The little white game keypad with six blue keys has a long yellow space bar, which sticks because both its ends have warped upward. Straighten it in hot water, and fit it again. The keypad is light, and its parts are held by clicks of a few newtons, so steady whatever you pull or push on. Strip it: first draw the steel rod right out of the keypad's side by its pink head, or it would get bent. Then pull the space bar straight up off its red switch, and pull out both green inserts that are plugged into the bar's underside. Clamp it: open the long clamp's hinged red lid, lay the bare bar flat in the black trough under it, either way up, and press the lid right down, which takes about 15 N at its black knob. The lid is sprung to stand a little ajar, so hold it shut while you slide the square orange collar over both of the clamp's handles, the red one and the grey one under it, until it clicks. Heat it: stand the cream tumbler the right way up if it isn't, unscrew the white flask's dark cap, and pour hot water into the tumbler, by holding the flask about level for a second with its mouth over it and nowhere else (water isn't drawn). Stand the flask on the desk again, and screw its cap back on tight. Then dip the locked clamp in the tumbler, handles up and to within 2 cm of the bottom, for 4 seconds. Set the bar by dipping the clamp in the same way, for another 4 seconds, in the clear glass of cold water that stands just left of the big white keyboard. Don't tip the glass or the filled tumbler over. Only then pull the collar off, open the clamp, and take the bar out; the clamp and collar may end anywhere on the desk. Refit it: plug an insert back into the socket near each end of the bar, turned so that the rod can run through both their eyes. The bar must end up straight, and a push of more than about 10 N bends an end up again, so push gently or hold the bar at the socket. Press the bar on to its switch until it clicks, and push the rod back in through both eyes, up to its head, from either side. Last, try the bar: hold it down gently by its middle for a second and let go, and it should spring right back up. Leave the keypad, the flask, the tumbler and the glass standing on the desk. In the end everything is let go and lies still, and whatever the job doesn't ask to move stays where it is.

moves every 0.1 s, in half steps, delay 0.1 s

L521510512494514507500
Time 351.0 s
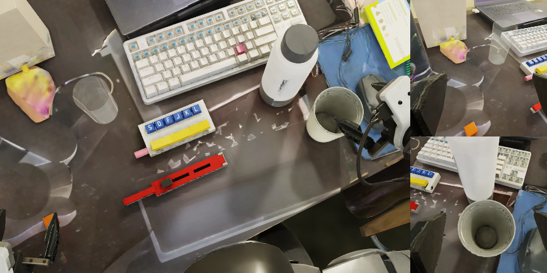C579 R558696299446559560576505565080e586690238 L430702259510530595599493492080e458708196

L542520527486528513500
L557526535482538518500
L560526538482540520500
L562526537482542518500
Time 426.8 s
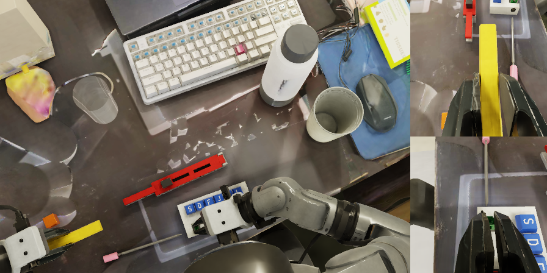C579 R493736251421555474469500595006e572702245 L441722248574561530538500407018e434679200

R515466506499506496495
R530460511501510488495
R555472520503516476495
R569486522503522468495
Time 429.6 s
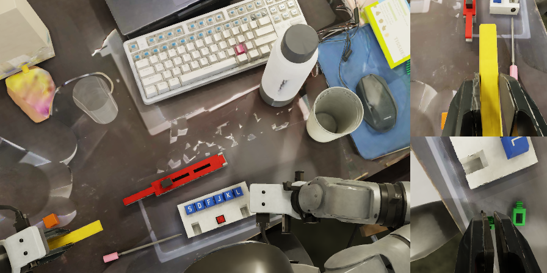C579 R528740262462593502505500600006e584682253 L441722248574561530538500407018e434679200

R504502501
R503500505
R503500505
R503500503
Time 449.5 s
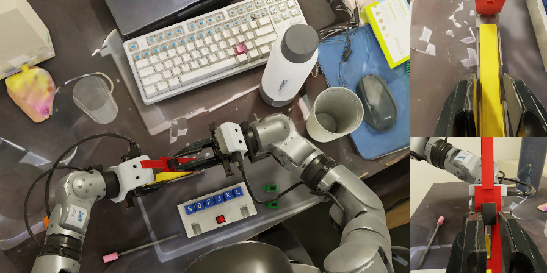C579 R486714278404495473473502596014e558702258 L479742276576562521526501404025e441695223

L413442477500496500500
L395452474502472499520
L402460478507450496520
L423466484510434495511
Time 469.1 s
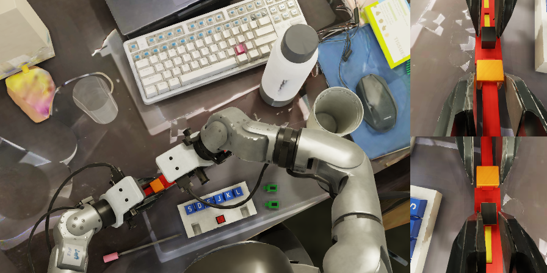C579 R484739276448580471449498586014e549689273 L477743272573551545552500415031e443700209

R505488506500506494517
R499460504501504498513 L485462494503504497540
R491432502 L470426487504506493540
R519418514497520516540 L477384502508510486528
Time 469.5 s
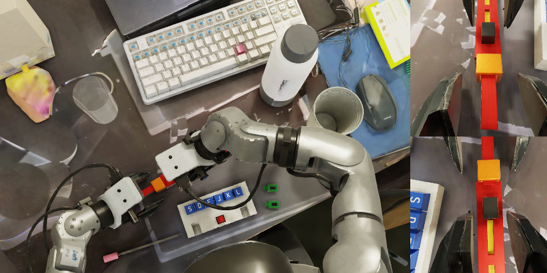C579 R486736277452584473452500588030e551687274 L475741271573551544551501414061e442698208

R546420520494538529540 L496364522512512481509
R565420527495552538536 L509358527512514479500
R556410522496552543517 L509356527512514479500
R556406529498552543506 L507358525510514478500
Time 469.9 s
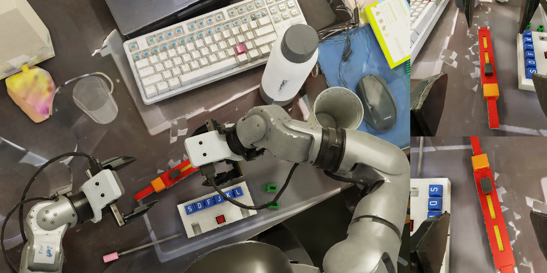C579 R496726280437576483474499596076e565686270 L473720273581542541545501411079e437691209

R559406534500552542500 L505358524510514478500e488478534
R564408537504552543500e575496413 L502406515506508485500e495490524
R569408543506554543500e565496404 L500452506504504493500
R579414552513554541500 L498482501
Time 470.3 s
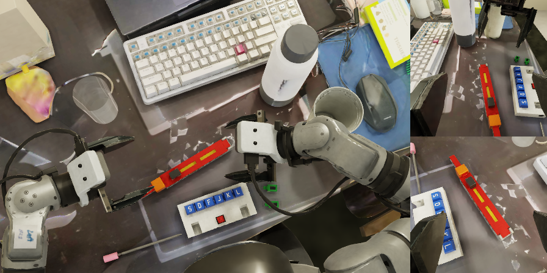C579 R509715283420560504507502600079e581685255 L474701277587532537538500408079e435687213

R589418561518556539500 L499486502
R598430564522556538500 L499486504
R605436568525556536500 L499486504
R615444571526556532500 L499488504
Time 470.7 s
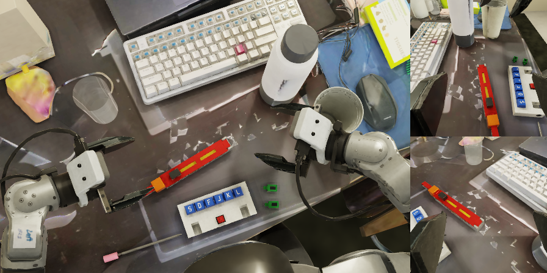C579 R525706291416541536540502592079e588685237 L474701276588532536538500407079e435687213

R620450568525556530500 L499486504
R605462563522552525500 L499488504
R587470560517546521500 L499486504
R542486550509528513500 L499486504
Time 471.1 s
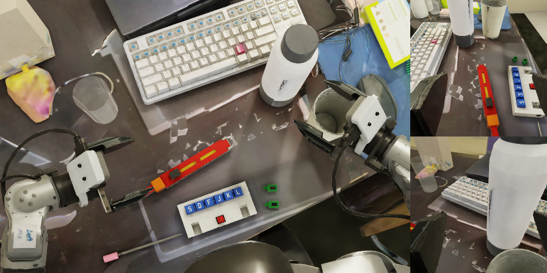C579 R543699302427521565566501575079e586689227 L474701276588532536538500407079e435687213

R507496541505514506500 L497486503
R493502523 L497488503
R500508508 L497488503
R506508500 L497488503
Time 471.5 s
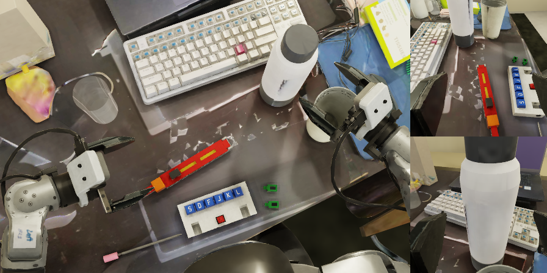C579 R544697308431514571572502569079e585692230 L474701276588532536538500407079e435687213

R506506500e497506497 L497488503
R506504500e497506497 L497488503
R506502500 L499490504
R506498500 L499494504
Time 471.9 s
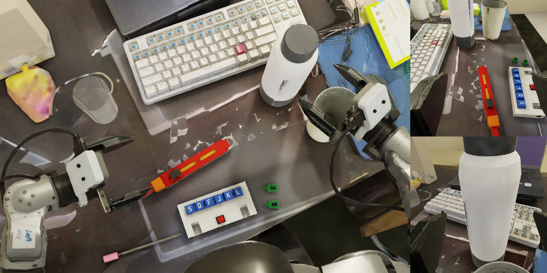C579 R544698308432516572573503569079e584692230 L474700276588531536538500407079e435687213

R506498502 L499496502
R506498502
R506498502
R508500500
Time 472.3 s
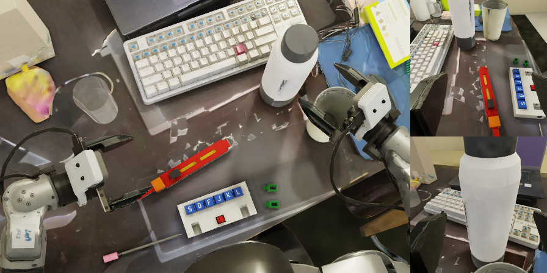C579 R544698308432515571572502569079e584693230 L474700277588531536538501408079e435687214

R508500500
R508500500
R508500502
R508500502
R508500500
R508500500
R508500500
R508500500
R508500500
R508500500
R506500502
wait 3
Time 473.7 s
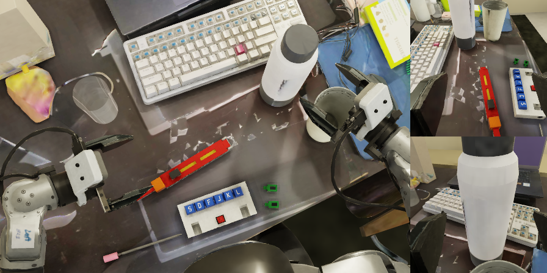C579 R545698308432516572573502568079e584693230 L474700277588531537538501408079e435687214

hold
R487506515503502503500
R475512530507504506500
R462520537508504509500
R463524535507504506500
R466520530505502506500
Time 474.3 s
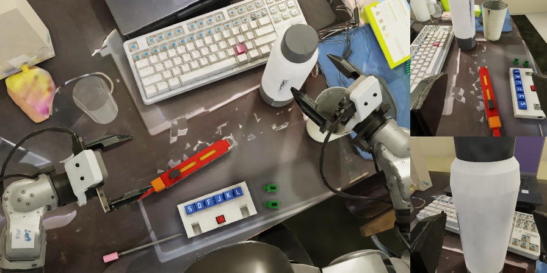C579 R541699314434509574575502566079e581697234 L474700277588531537538501408079e435687214

R469514527503502503500
R479510515
R480508513
R480506513501498502500
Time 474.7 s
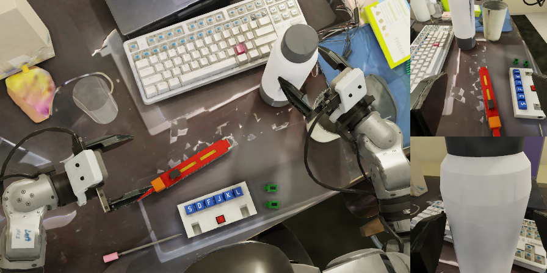C579 R537701318435507576576502565079e577700238 L474700277588531537538501408079e435687214

R479504515
R483504508
R486502506502500501500
R483502508
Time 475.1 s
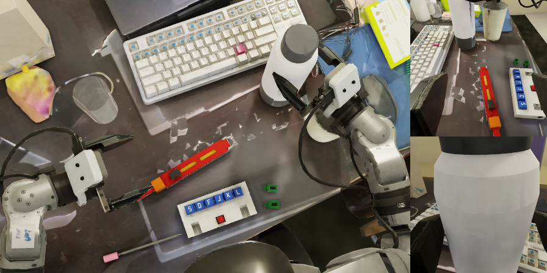C579 R535702320435505576576502565079e575701240 L474700277588531537538501408079e435687214

R480500511503500503500
R480500513
R483502508
R489502503
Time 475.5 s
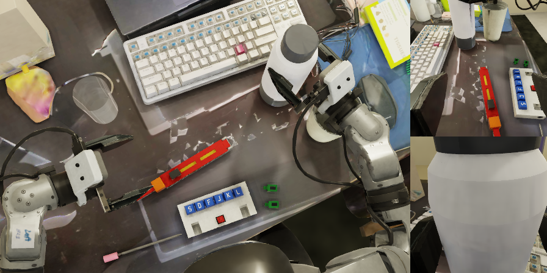C579 R534702322436504577577502564079e574702241 L474700277588531537538501408079e435687214

R490500499
R490498499502498501481
R490498499502498501481
R494500500500498500488
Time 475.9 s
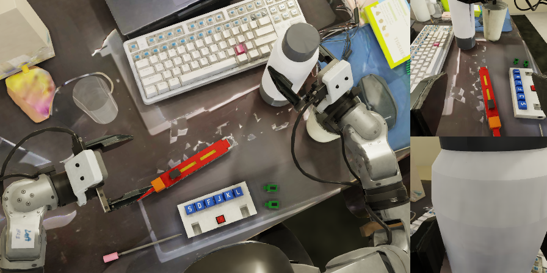C579 R533702323436503576577502564073e573702242 L474700277588531537538501408079e435687214

R494500500500498500488
R494500500500498500488
R492498500
R492500500
R492500500
R492498500
R492500500
R492498500
R492500500
R492500500
R492500500
R492498500
R492498500
R494498500
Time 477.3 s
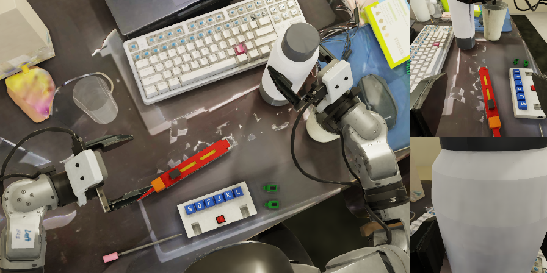C579 R533702323436503577577502564073e573702242 L474700277588531537538501408079e435687214

R494500498
R494500498
R494500498
R494498498
R494498498
R494500498
R494500498
R494500498
R494500498
R494500498
R494500498
R496500499
hold
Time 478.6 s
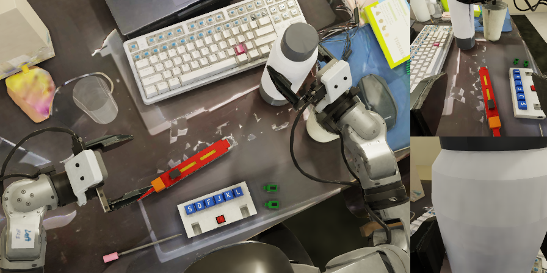C579 R533702323436503576577501564073e573702242 L474700277588531536538501408079e435687214

hold
R495470496500496500490 L515488506501504498500
R493440494500494500490 L532476511501508498500
R493432494501494502490 L533480509497508497500
R485436481509480507490 L538482507495510496500
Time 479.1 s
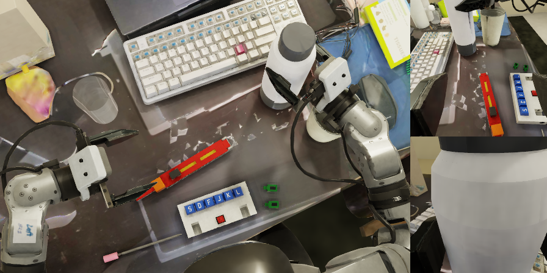C579 R532702322434510574575503566073e575700243 L477696278589530534535503406079e435687217

R474444468512466508490 L542478512495510496500
R465456455510454507490 L552470515497514497500
R466462453510452509490 L552474515495514496500
R468466451510452509490 L550474514493514496500
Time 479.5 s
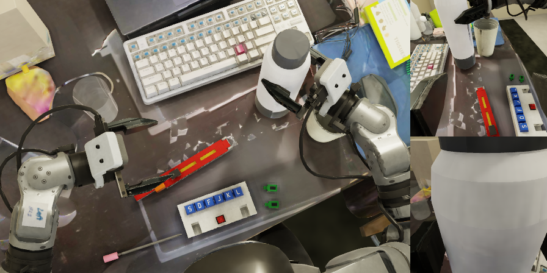C579 R528698316421510560561504579073e578697244 L485690281592528527527503404079e436686224

R469466449510450509490 L550474514493514496500
R475466449512452510490 L549476516492512498500
R480468446512452510490 L549476518494512498500
R487470444510452509490 L547482518494510498500
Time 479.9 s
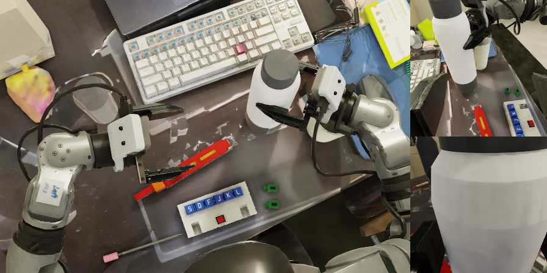C579 R523697307406508534535506594073e578696246 L494683283595526518518503402079e438685233

R492470441508450509490 L545486517494508498500
R496472441508452509490 L540494514496504501500
R498474441508452509490 L534496512496502501500
R499486454508460509490 L532502511
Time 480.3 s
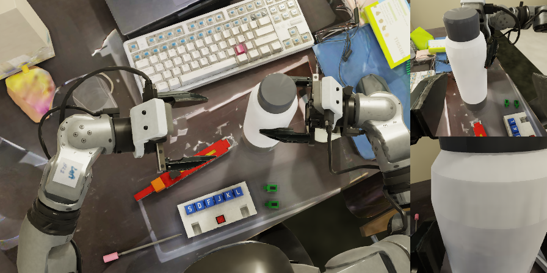C579 R521696296400506506506506600073e579694248 L502680286596525513513502401079e442683240

R499496466506470508490 L532504511
R501496484506484508490 L521504508
R502504494507494506490 L519504507
R501506502507500506490 L519504507
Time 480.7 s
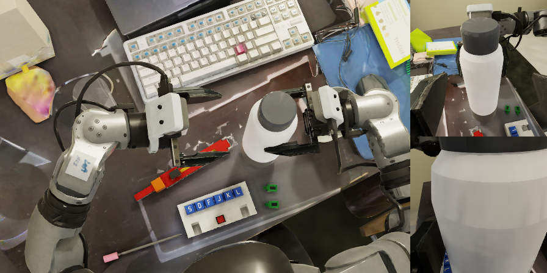C579 R521698290401504489489506599073e578694250 L506679287596525512513501401079e444683243

R501508504507500506490 L523506507
R501500504507500504490e505492506 L513506506e514508510
R501498504507500504490e507488506 L511506505
R499494504507500506490 L510502507
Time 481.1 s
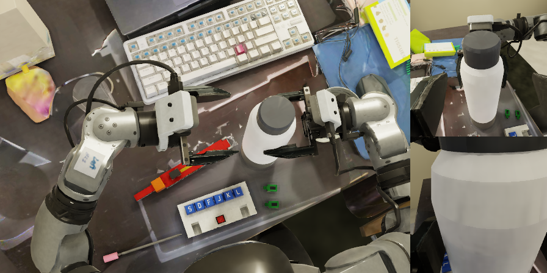C579 R521702290401505489489505599073e577695250 L509680287596525512513500401079e446684245

R496494505505500510490 L513502506
R498498506504502507490 L515502506
R500502506502502507490 L513502506
R501502504 L509504505
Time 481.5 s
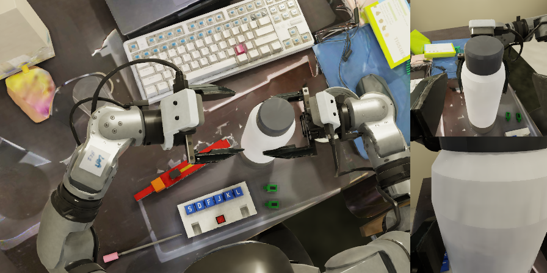C579 R521702290401503488488503599073e577695250 L511679288596524512512500401079e448685246

R503500505e503494503 L505506504
R503500505e506492502 L503506503
R502500507 L503504503
R502500507 L503504503
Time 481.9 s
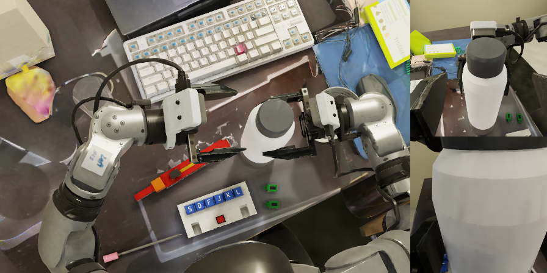C579 R521702289401502487487501599073e577694251 L512680288596524512513500401079e448685246

R502500507 L503504503
R502500507 L503504503
R502500507 L503504503
R502500507 L503504503
R503500505 L501504502
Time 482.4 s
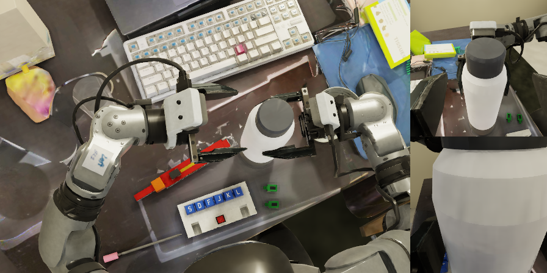C579 R521702289401502487487502599073e577694251 L512680288596525512513500401079e448685246

R503500503
hold
hold
hold
hold
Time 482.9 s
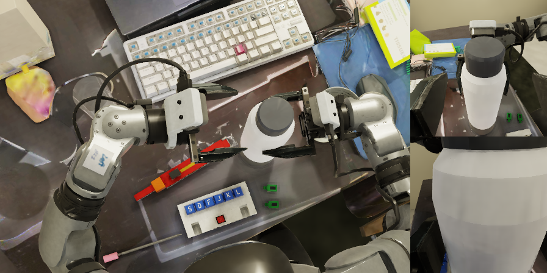C579 R521702290401501488488502599073e577694251 L512680288596525512513500401079e448685246

hold
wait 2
L517504505500514500500
L537508511500528500500
L546512513500536500500
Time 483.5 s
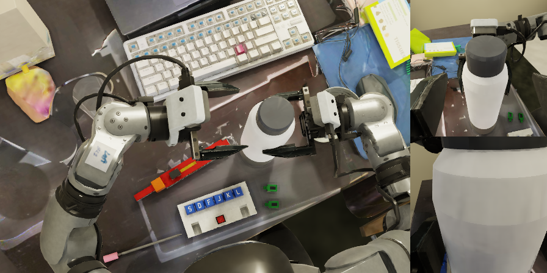C579 R521702290401501489489502599073e577694251 L514680289596525509509500400079e450684248

L542516512500534500500
L528516510499524502500
L524514505500514500500
L518510501500508500500
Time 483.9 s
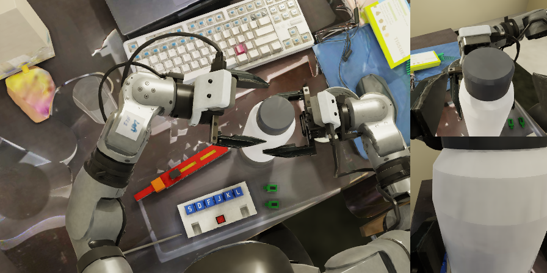C579 R521702290401501489489502599073e577694251 L521682291596525491491500400079e459681255

L521506498502508501500
L515504498
L514502496
L514502496
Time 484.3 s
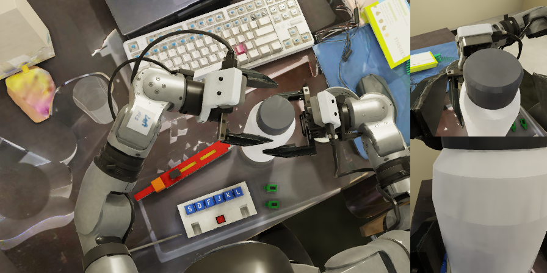C579 R521702290401501489489502599073e577694251 L524683291596526488488500401079e461681256

L516502494
L518504495
L514502496
L510502495
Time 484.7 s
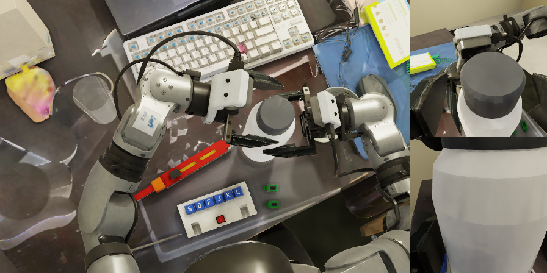C579 R521702290401501489489502599073e577694251 L527684291596526488487500401079e462681257

L503500497
L503500497500502500460
L501500496500502500460
L501500496500502500465
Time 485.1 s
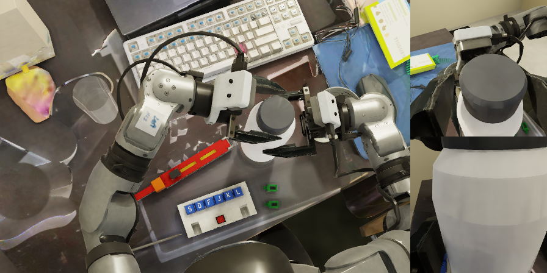C579 R521702290401501489489502599073e577694251 L527684291596526487487500401060e463682257

L501500498501500498478
L501500498501500498478
L500500500500500500478
L500500500
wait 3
R498500501500506500490 L500500500500494500490
R496500501500514500490 L500500500501486498490
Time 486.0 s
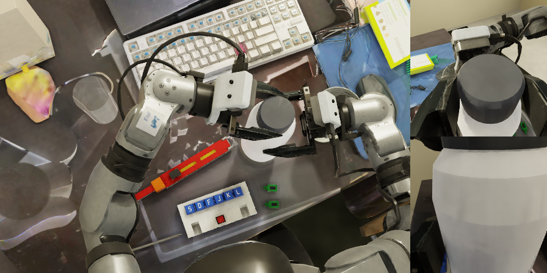C579 R521702290401501489489502599073e578694250 L528684290596526487486500401053e463682256

R497500503500524500490 L501498502501478498490
R496500507500530500490 L500498506498472499490
R497498510500534500490 L500498508498466499490
R497498510500536500490 L500498508498464499490
